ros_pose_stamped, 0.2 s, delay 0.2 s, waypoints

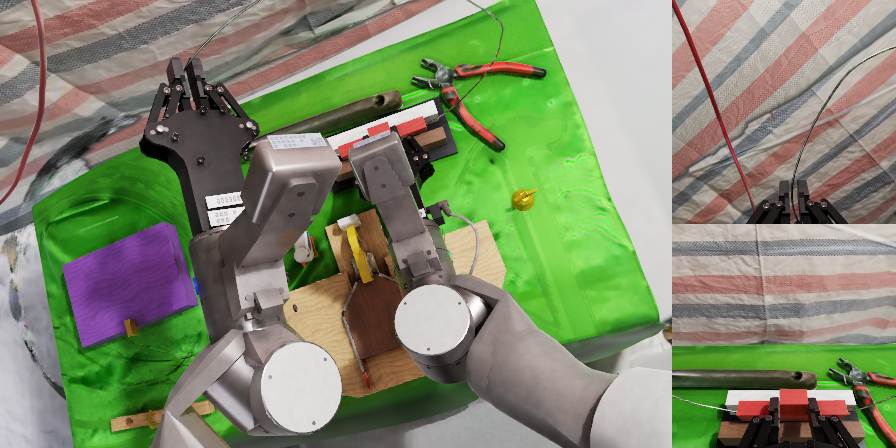R 493 -81 75, 90 0 -44, 0 -100 -1, 26. L 521 41 326, 100 -2 0, -1 -75 -66, 8. Camera 278 -105 713, 21 16 -96, -29 -93 -22
right_pose: {position: {x: 0.4925, y: -0.0805, z: 0.0752}, orientation: {x: -0.849, y: 0.004, z: -0.528, w: 0.005}}
right_gripper: {position: 0.0259}
left_pose: {position: {x: 0.5213, y: 0.0414, z: 0.3256}, orientation: {x: -0.658, y: 0.255, z: -0.665, w: 0.245}}
left_gripper: {position: 0.0075}

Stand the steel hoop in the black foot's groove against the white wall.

right_pose: {position: {x: 0.4932, y: -0.0803, z: 0.0683}, orientation: {x: -0.852, y: 0.004, z: -0.524, w: 0.005}}
right_gripper: {position: 0.0000}
left_pose: {position: {x: 0.5213, y: 0.0412, z: 0.3261}, orientation: {x: -0.656, y: 0.260, z: -0.664, w: 0.248}}
left_gripper: {position: 0.0000}
